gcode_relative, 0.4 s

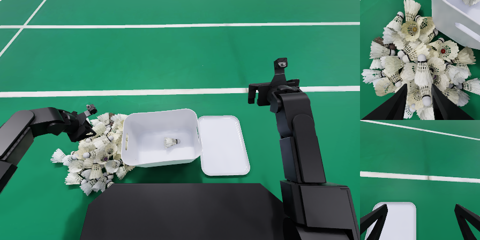R 601 -281 369, 83 -11 -54, -2 -98 17, 99. L 511 385 204, 24 -23 -94, -78 -62 -5, 35. Base. Camera 219 24 798, 50 0 -86, 0 -100 0

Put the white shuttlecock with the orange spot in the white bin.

T2 G91 G1 X3.7 Y-4.4 Z-22.8 A-1.5 B0.6 C1.7 S35.5
